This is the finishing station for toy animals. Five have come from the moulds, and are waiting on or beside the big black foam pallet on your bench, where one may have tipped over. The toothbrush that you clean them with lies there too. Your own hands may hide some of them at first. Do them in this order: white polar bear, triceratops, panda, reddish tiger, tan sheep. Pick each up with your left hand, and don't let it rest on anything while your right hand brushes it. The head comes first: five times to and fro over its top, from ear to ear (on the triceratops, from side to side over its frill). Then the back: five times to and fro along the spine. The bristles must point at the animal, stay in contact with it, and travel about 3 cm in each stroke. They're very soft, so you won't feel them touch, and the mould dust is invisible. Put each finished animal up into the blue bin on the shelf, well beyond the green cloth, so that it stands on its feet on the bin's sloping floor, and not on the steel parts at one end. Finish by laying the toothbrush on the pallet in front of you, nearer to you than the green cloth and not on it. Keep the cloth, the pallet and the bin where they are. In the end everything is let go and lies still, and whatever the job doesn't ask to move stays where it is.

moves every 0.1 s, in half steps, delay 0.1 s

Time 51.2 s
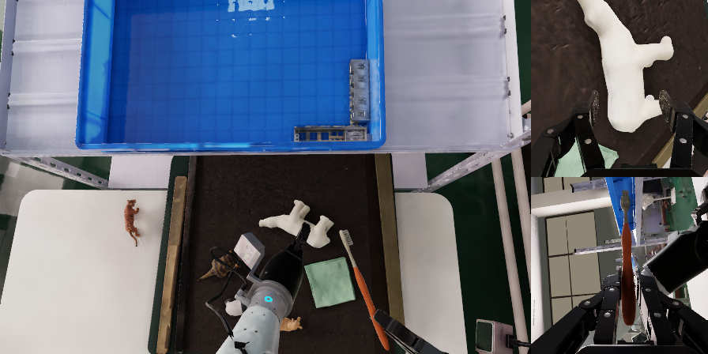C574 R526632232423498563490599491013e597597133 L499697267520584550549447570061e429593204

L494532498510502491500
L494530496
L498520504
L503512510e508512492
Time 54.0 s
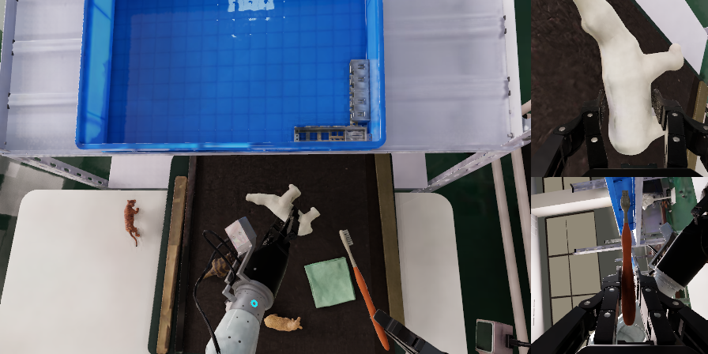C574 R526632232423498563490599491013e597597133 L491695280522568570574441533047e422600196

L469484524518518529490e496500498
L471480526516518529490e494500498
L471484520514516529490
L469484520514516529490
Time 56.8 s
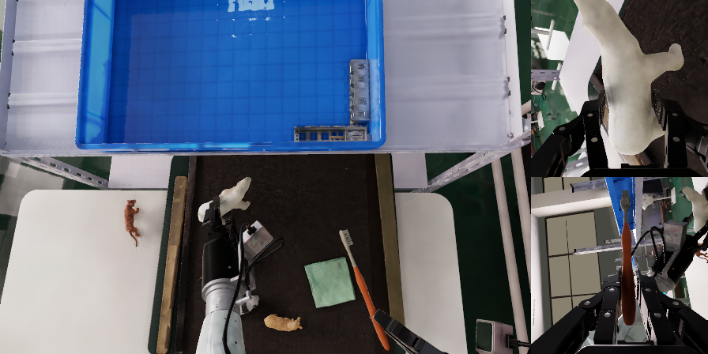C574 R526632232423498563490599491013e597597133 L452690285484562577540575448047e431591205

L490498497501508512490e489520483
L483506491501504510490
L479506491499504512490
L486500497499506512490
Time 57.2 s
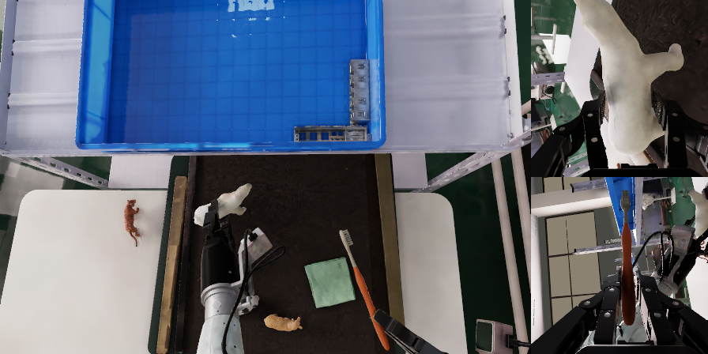C574 R526632232423498563490599491013e597597133 L450692283483562577530577445047e430594203

L490498499501504510490
L494494502502502506490e495512488
L498494504e493512488
L494496502
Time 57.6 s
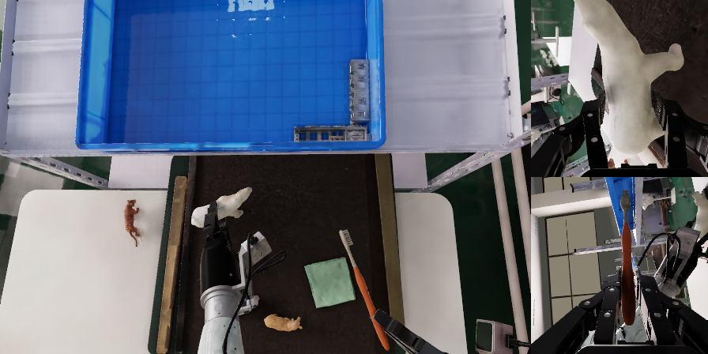C574 R526632232423498563490599491013e597597133 L449692282482561577524579443047e430595203

L492496502
L496494504
L496494504
L498494504
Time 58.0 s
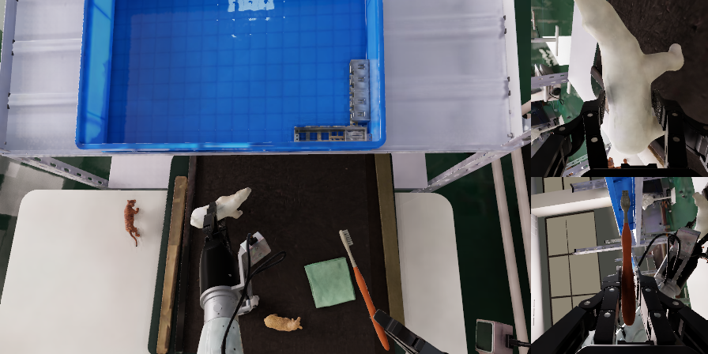C574 R526632232423498563490599491013e597597133 L449692282482561577524579443047e430596202

L498496502
hold
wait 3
L502506500
L504512500502496502490
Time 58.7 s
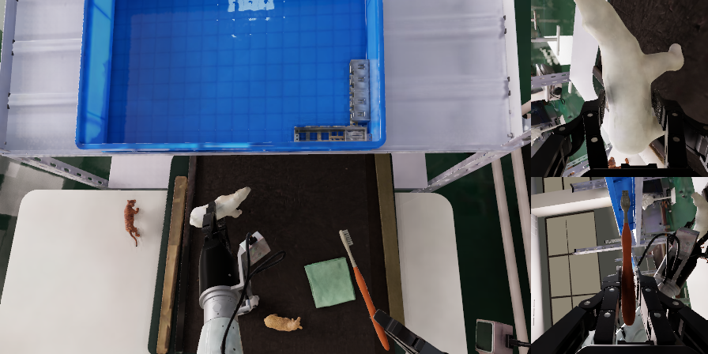C574 R526632232423498563490599491013e597597133 L448692283481561577524579444047e430596202

L508516496
L516518491500498500490
L510514495e509520481
L508512498e501520480
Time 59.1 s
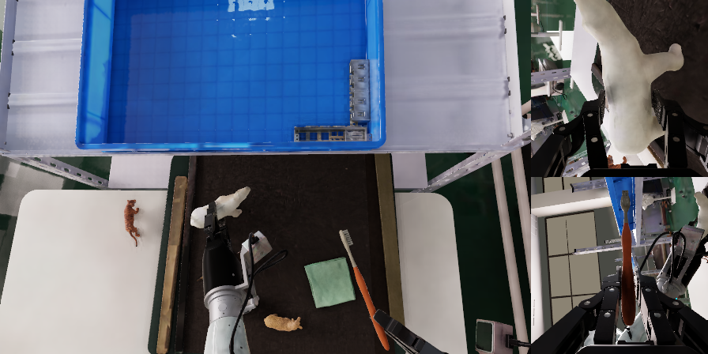C574 R526632232423498563490599491013e597597133 L448693283479559578525580446047e433598200

L502518492
L496518492
L502514496
L504512498
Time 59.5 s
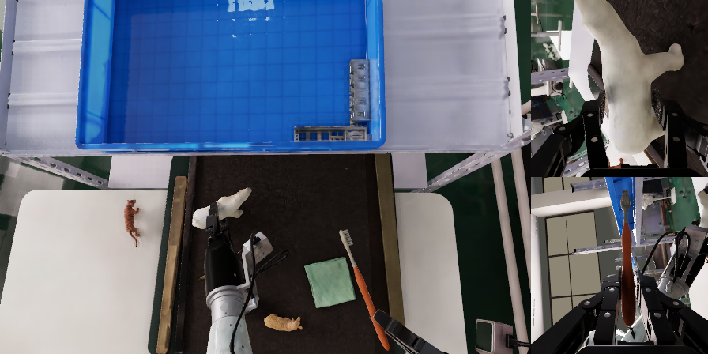C574 R526632232423498563490599491013e597597133 L448696282479559578525580446047e433601198

L506514498
L506510498e501514486
L506508496e501512486
L502510492
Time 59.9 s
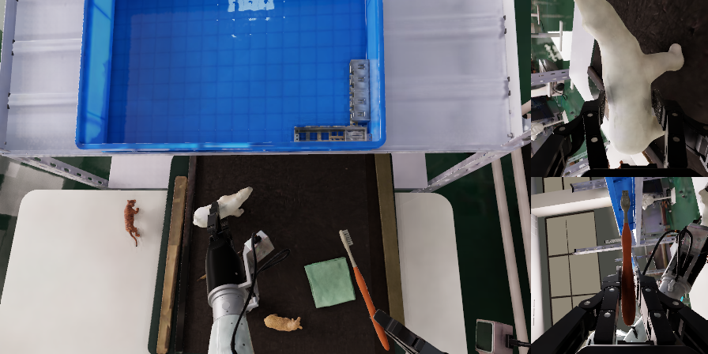C574 R526632232423498563490599491013e597597133 L449696283479559578524580446047e434602196

L500510492
L500508492
L500500500500500500490
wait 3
L500500500500500500514
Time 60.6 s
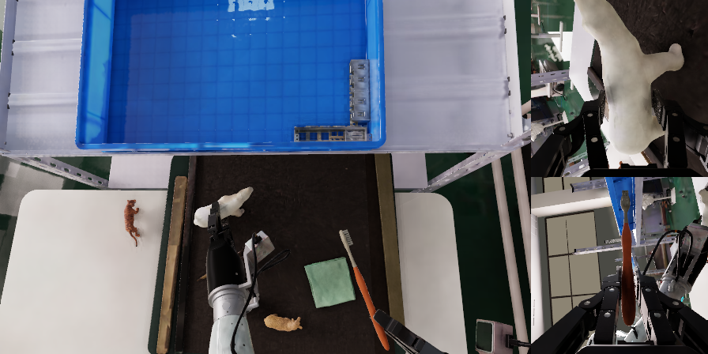C574 R526632232423498563490599491013e597597133 L449696283479559578525580446047e433602196

L500500500500500500511
L500500500500500500509
hold
hold
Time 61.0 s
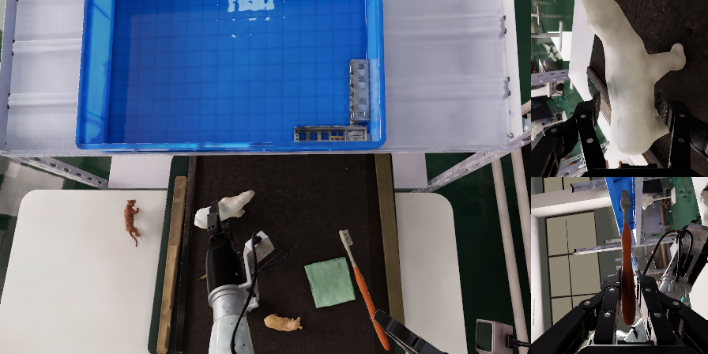C574 R526632232423498563490599491013e597597133 L449697283479559578525580446057e433602196

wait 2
L503488486
L508476471
L516468465504500494500
L518462463507498488500
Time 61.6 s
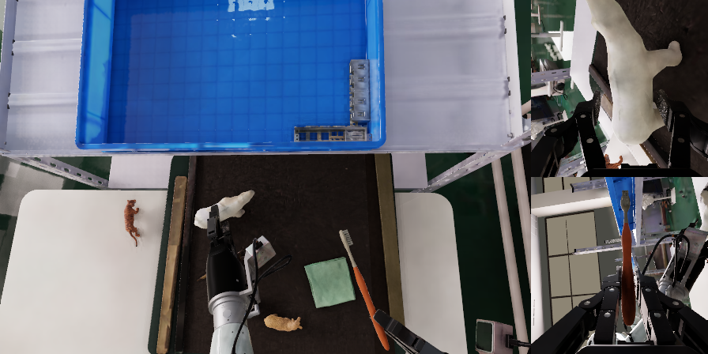C574 R526632232423498563490599491013e597597133 L451693280479558579526581447057e432603195

L515476475513496479500e466526462
L516488493516494471500e463532450
L505508490512494469500
L503510490512498469500
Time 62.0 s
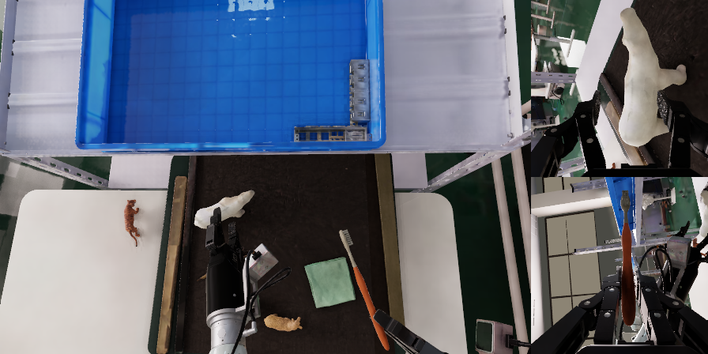C574 R526632232423498563490599491013e597597133 L455686278487552585542580457057e426606189

L496512492508504468500
L487518491504510468500e416494461
L476518493500516472500e398476468
L467522490495520474500
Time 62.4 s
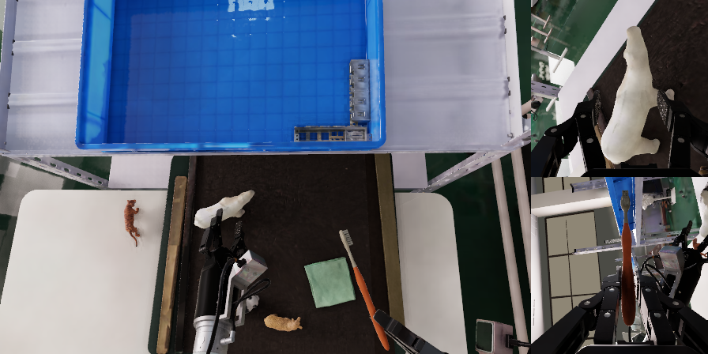C574 R526632232423498563490599491013e597597133 L458687278504547588560569460057e413606183

L464514494489522479500
L460506502485524483500
L460494508481522485521
L455490511477520487521
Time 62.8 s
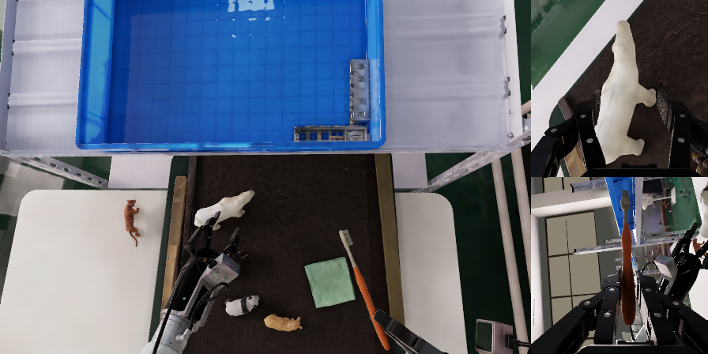C574 R526632232423498563490599491013e597597133 L456689276528552581564552444060e395595181

L455480516475514485515
L449478517471510488500
L453476515470504494500
L458492508480502501500
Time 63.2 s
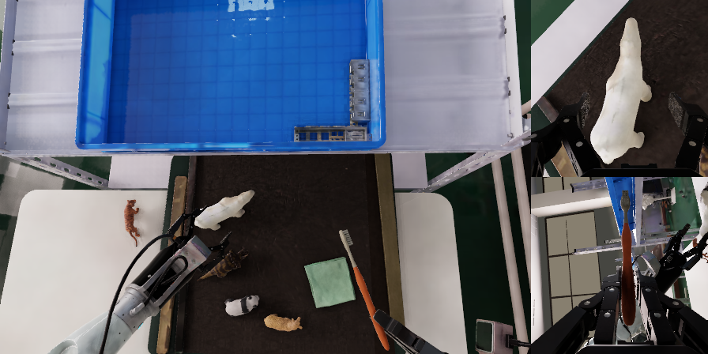C574 R526632232423498563490599491013e597597133 L451687276543562566564531429078e384582181

L479490511498504496500e502564430
L482496499485506489500e511564449
L468508470463504480500e513530489
L470492466457502476500e518494535
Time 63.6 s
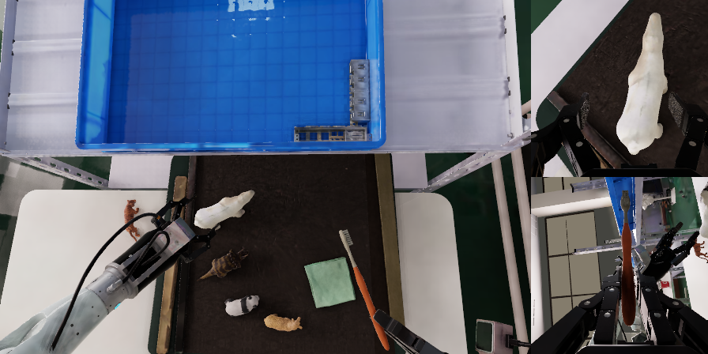C574 R526632232423498563490599491013e597597133 L445684280545568558562524425078e383584178

L490478493477500485500
L503480514496500494500
L510496501
L506498500
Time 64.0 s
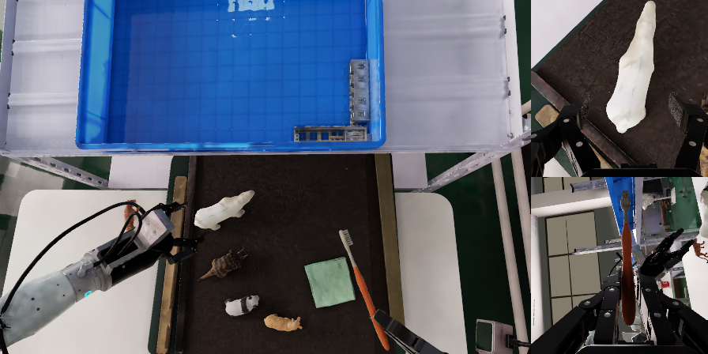C574 R526632232423498563490599491013e597597133 L442682277551572548563507422078e385583182

L504496502
L504498502
L504498500
hold
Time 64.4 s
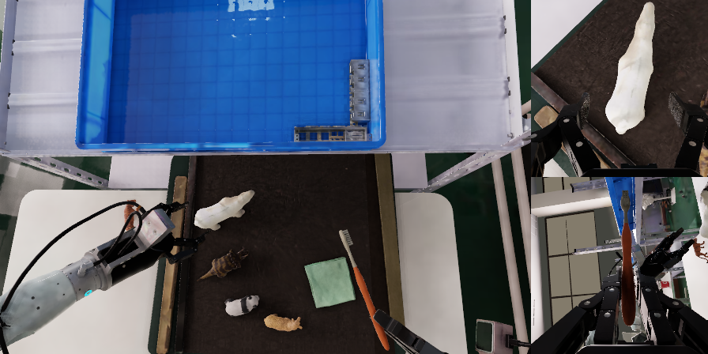C574 R526632232423498563490599491013e597597133 L442682277551572548563507422078e385583182

hold
hold
hold
L502516502
L504532504
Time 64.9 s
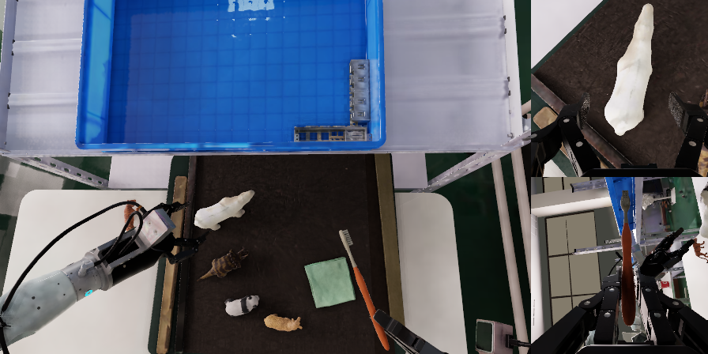C574 R526632232423498563490599491013e597597133 L442682277551571548562507422078e386584182

L512546501
L514546501
L514540501
L512524499
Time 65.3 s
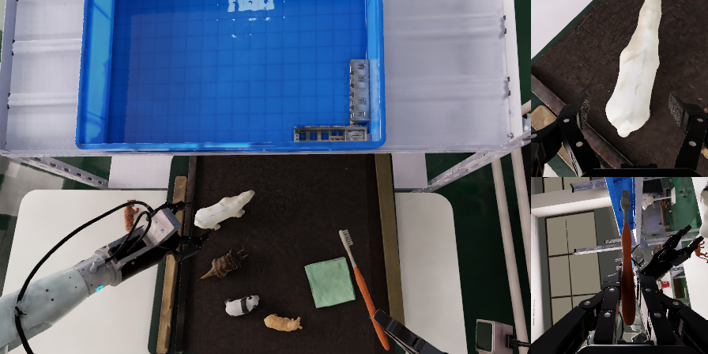C574 R526632232423498563490599491013e597597133 L443690279551572548562508422078e391588185

L512520497498502498500
L508520500
L508518504
L512514503
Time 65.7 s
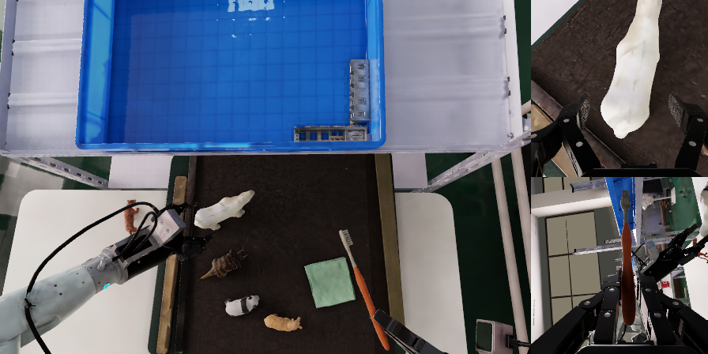C574 R526632232423498563490599491013e597597133 L443694279551572547562507422078e395590187

L510514503
L508514502
L508512502
L508508502
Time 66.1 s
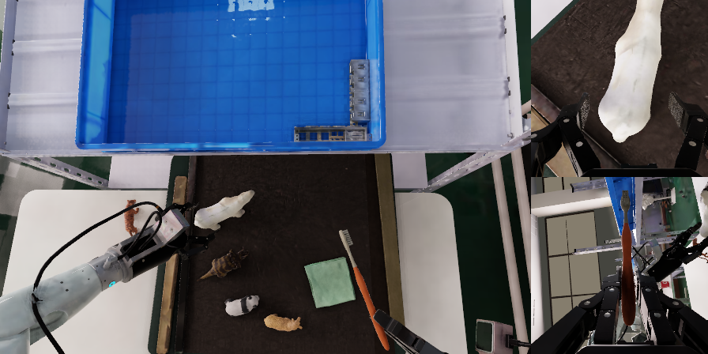C574 R526632232423498563490599491013e597597133 L444697279551572547562507422078e399592189

L506502502500500500460
L504500502500500500460
L500502500502502500460
L498504498500500500460
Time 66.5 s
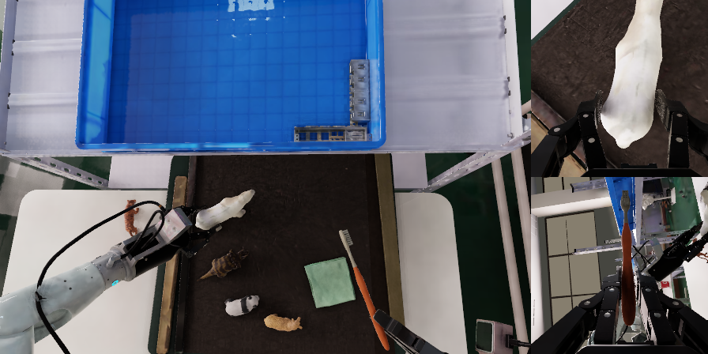C574 R526632232423498563490599491013e597597133 L445697280552571547561507421054e400592190

L498504498498498500460
L498504496500502502460
L498504496
L498504498
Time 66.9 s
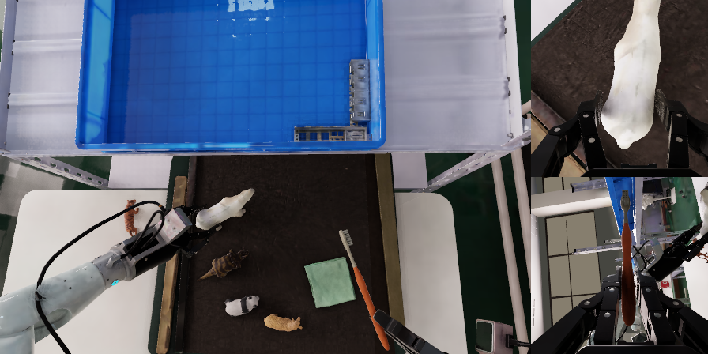C574 R526632232423498563490599491013e597597133 L445697280552571547561507421053e400592190

L498504498
L498504498
L498504496
L498504496
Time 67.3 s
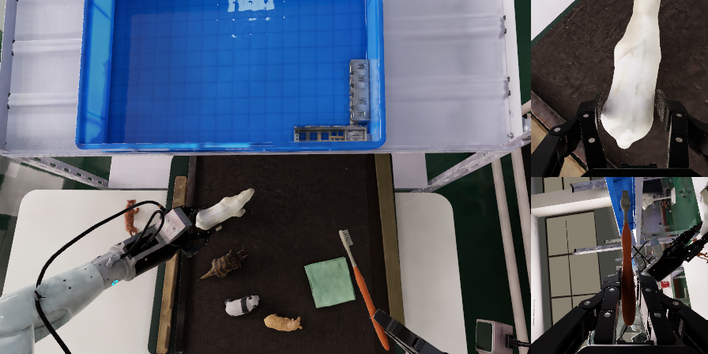C574 R526632232423498563490599491013e597597133 L445697280552571547561507421053e401592191

L498504496
L498504498
L498504498
L498504498
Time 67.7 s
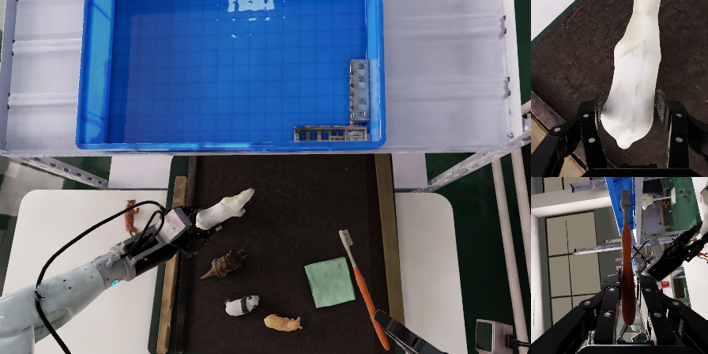C574 R526632232423498563490599491013e597597133 L445697280552571547561507421053e401592191

L498504496
L498504496
L498504498
L498504498
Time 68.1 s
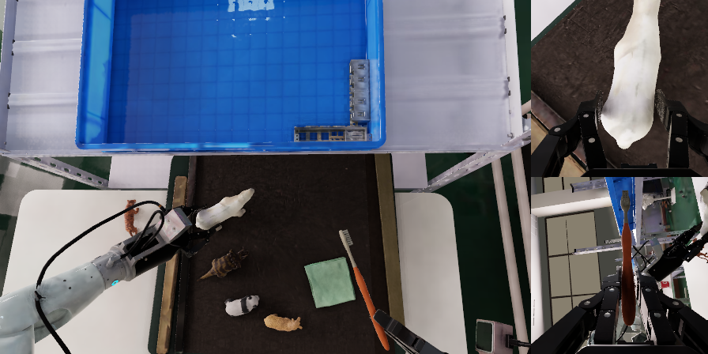C574 R526632232423498563490599491013e597597133 L445697280552571547561507421053e401592191

L498504496
L498504496
L498504496
L498504498
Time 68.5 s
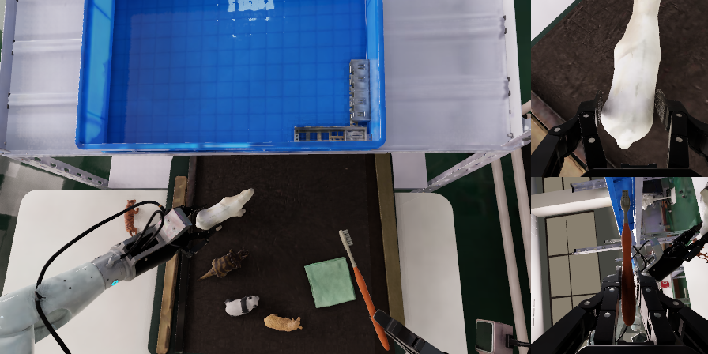C574 R526632232423498563490599491013e597597133 L445697280552571547561507421053e401592191

L498504498
L498504496
L498504496
L498504496
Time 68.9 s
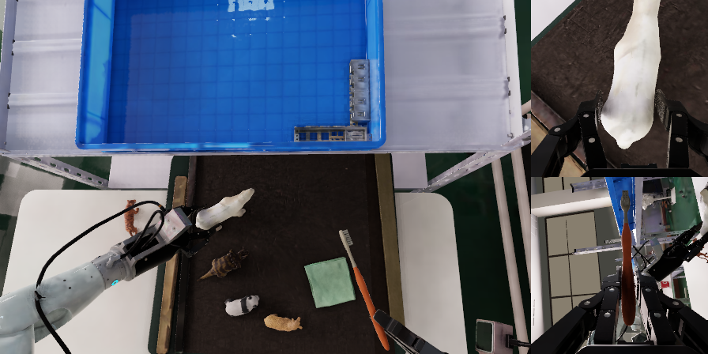C574 R526632232423498563490599491013e597597133 L445697280552571547561507421053e400592190

R486496505492500504490 L498480496
R473490512485498511490 L498458496
R463486514479496515490 L500434494500500498490
R461486516475496517490 L502422494500496494460
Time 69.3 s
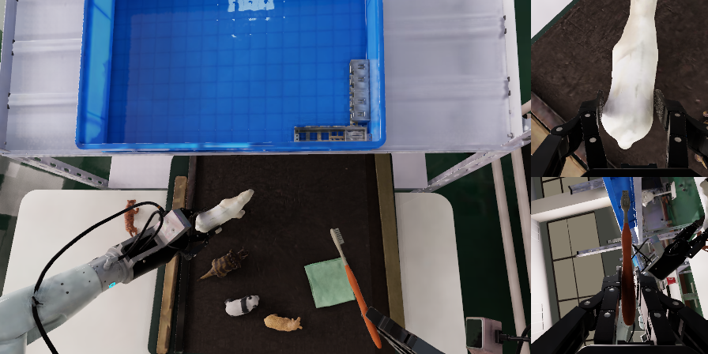C574 R521631233422498563484597483013e597596133 L446694278552572545562505422051e395590187

R471488512485498511490 L500438498500498494460
R471490514483498511490 L501444488495496490460
R461488516475498517490 L515436473491490482490
R471488512485498511490 L515448481495494486490
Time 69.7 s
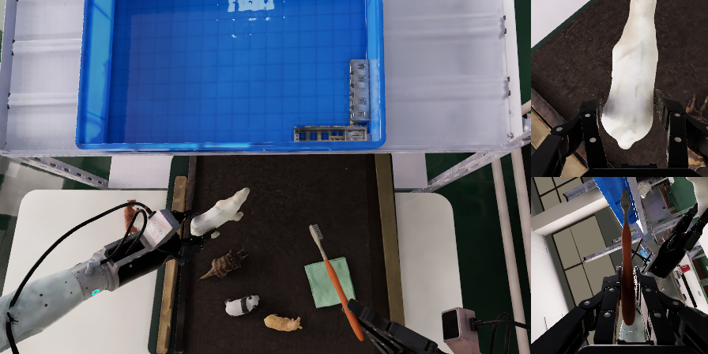C574 R514628236421499561473591467013e599595134 L447682274555571544565497424051e386584183

R471488512485498511490 L509462475493494488490
R461486518475496517490 L516456465487490483490
R451480519473496520490 L524448461487490479490
R451482521473496520490 L518450459487490479490
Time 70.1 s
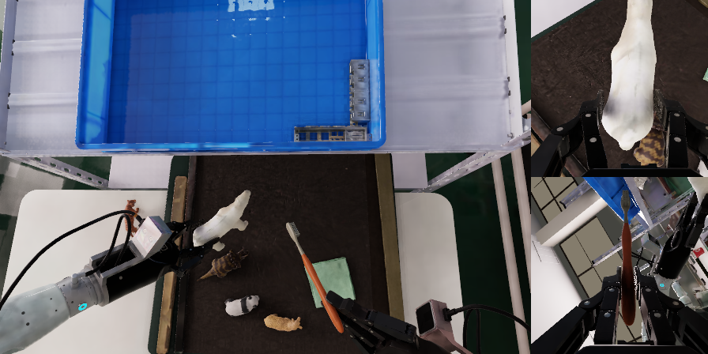C574 R506625239420500560464580452013e599594137 L451674267560568543569483429050e381580178

R451484519471496520490 L518450457487490479490
R451482521473496520490 L520448457487488479490
R449482519473496520490 L520450459487488479490
R453486519477496517490 L516456463489490481490
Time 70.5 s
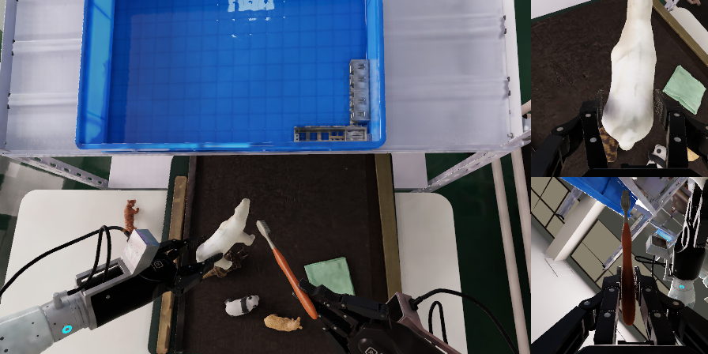C574 R497622242418500558456565438013e599594142 L455666259566563541570468437050e376577172

R467490512485498513490 L509468475491494486490
R473502512490500509490 L503484490496498494490
R472510510492500504490 L502488502
R476512509494498504490 L504488506
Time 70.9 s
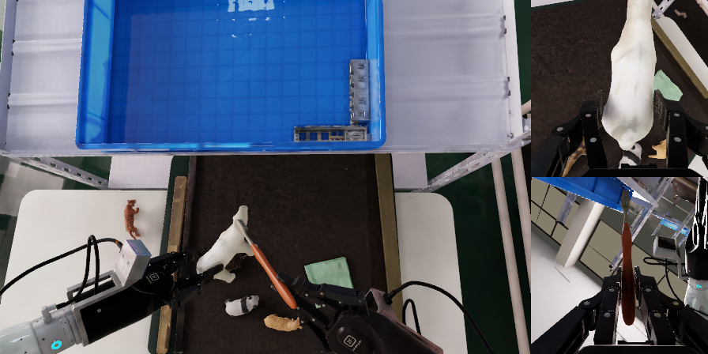C574 R489621245417499556451551429013e597596147 L456661253569560540570457442050e374575168

R482510507494498502490 L504488506
R484508505496500502490 L504488506
R486506505498500502490 L504488506
R486506505496500502490 L504490504
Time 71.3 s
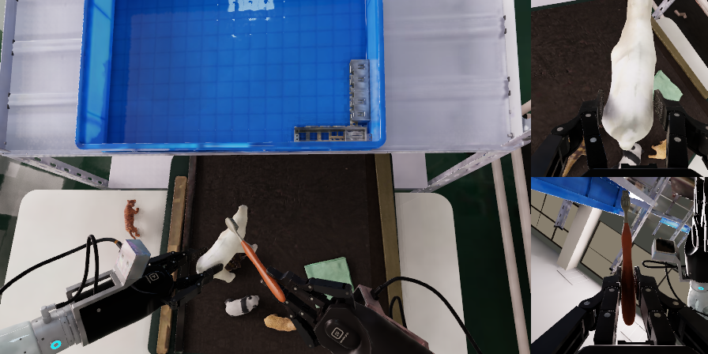C574 R485623247417499556451547427013e594598150 L456661254570560540570457442050e374575168

R488506505 L504494502
R486504503496500502490
R492504502
hold
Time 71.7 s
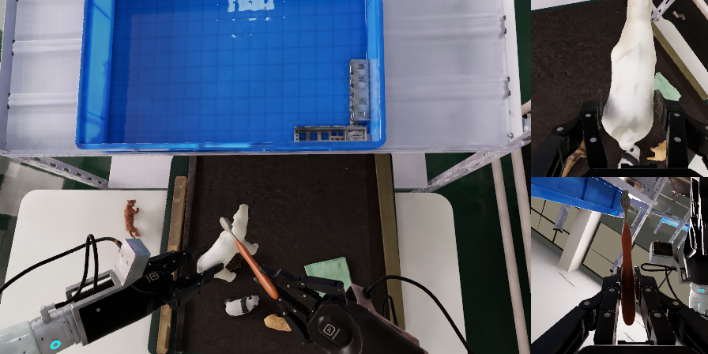C574 R483624248417499556450545426013e593599151 L457660254570559540569457442050e374575168

hold
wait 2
R506510506498498502490
R515522511496496504490
R521534517494496506490
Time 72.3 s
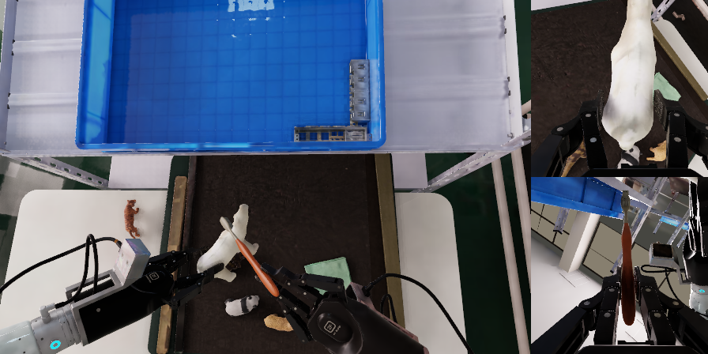C574 R484626249417499555450543425013e592600152 L457660254570559540569457442050e374575168

R523536519494496508490
R520520505496496506490
R516500491
R498504500
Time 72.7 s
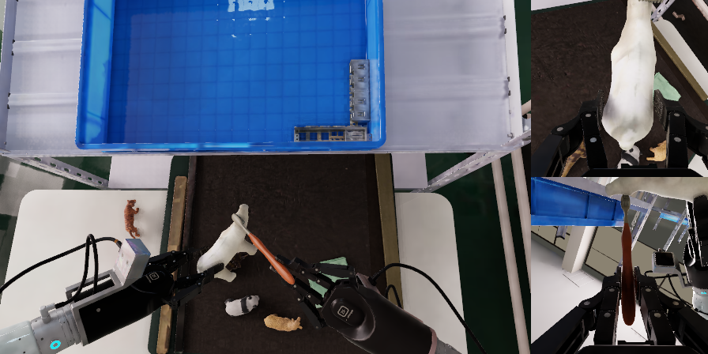C574 R488631251415498553450538422013e587602158 L457660254570559540569457442050e374575168

R485518517
R473518524
R473518522
R494502502
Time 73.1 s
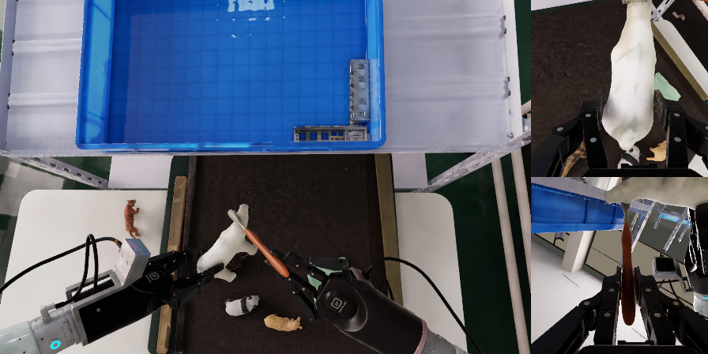C574 R485634255415497553450538422013e584603161 L457660254570559540569457442050e374575168

R513486481
R527482475
R531482478
R508498498
